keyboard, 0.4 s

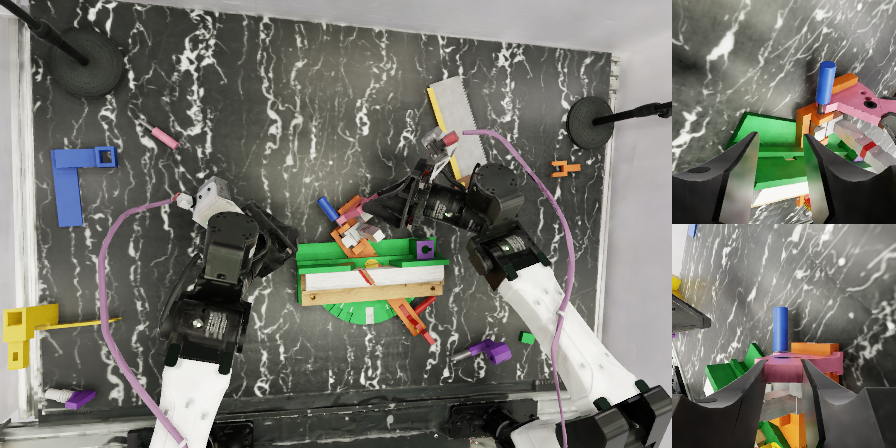R 181 643 -3, -84 44 32, 54 74 41, 25. L 25 639 -61, 34 83 44, 67 -54 51, 33. Camera 723, 18 98 -7, 98 -18 0

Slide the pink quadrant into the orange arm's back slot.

R> a3 s2 x25
